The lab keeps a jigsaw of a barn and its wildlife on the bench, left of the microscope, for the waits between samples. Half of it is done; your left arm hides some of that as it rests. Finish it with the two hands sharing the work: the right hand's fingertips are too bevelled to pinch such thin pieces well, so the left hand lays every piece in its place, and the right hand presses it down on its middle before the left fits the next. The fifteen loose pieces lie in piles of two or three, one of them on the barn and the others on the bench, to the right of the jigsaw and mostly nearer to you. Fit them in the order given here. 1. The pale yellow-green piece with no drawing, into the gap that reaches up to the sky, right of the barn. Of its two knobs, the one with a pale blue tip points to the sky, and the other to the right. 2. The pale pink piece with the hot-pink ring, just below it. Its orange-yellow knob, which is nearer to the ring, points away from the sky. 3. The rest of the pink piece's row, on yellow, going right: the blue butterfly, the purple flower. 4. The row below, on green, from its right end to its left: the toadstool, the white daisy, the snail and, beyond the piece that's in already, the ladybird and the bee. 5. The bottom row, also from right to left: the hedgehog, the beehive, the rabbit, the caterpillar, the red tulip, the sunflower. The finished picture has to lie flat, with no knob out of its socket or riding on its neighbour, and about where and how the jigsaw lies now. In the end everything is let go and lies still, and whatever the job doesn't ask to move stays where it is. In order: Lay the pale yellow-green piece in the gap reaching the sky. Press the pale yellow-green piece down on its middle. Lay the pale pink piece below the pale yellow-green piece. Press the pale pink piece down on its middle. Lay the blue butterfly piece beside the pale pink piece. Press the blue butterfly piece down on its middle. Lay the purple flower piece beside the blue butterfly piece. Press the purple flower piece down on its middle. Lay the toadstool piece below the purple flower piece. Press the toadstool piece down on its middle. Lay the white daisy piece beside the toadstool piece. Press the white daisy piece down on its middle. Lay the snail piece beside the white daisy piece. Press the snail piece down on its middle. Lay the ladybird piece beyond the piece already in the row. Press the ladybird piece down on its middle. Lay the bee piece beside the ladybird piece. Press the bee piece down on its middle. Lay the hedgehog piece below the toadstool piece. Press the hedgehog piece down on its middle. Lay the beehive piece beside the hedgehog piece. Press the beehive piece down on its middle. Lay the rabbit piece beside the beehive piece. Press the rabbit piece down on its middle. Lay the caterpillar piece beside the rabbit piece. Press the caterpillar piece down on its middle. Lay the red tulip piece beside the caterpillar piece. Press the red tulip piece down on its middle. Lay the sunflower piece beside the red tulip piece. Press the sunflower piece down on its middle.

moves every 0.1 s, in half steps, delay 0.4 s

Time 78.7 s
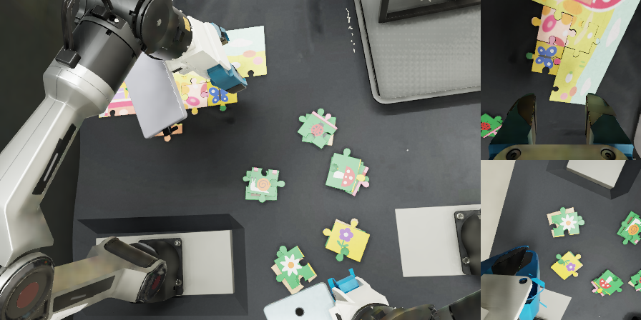C575 R509661234481598503456489589000 L469656325512596525473479594062

R523512514505494497500 L581510419512594520500
R512508510 L573514415512594520500
R511508509 L569514411512594520500
R509510511 L561516408512594520500
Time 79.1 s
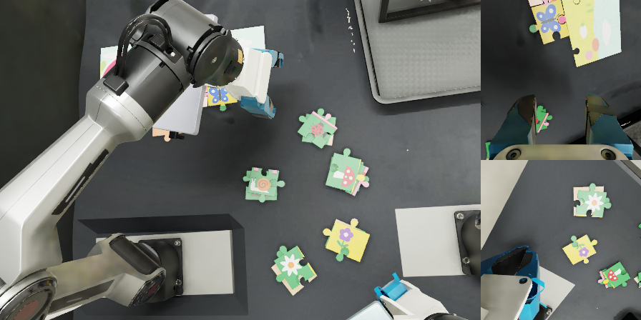C575 R523664235483598505440486579000 L485657313515596523526474593062

R509510511 L557518407512594520500
R508508509 L549522403513594522500
R503504505 L545524399513596522500
L536526397513596522500
